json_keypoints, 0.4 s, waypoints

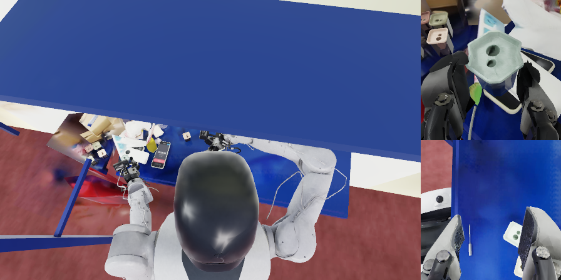R 433 3 211, -2 72 -70, 95 -22 -24, 55. L 422 442 109, 87 45 -22, 44 -89 -8, 43. Camera 26 -4 1217, 41 -1 -91, -5 -100 -1
{"right": {"points": [435.3, -83.7, 294.2, 397.8, 10.7, 220.0, 469.0, -5.6, 201.6]}, "left": {"points": [318.2, 388.3, 134.8, 436.2, 413.8, 106.1, 408.2, 470.4, 111.0]}}

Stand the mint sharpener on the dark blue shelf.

{"right": {"points": [435.4, -83.6, 293.9, 397.6, 10.8, 219.9, 469.2, -5.5, 201.3]}, "left": {"points": [331.2, 497.0, 64.5, 434.7, 559.0, 39.2, 395.4, 599.8, 42.3]}}
